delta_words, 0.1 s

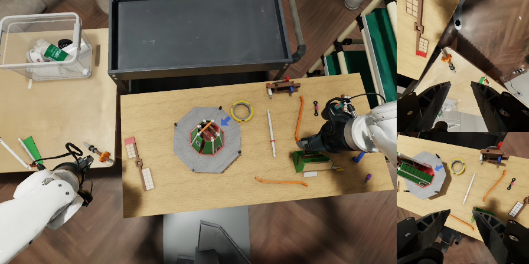R 310 636 126, -23 97 11, 91 18 36, 45. L -370 686 58, -34 89 29, -72 -5 -69, 39. Camera 861, 0 97 24, 100 0 0

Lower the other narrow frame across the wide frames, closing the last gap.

R right 0 tipaway 0 close 1 L left 33 down 3 away 5 tipaway 1 tipright 1 open 1
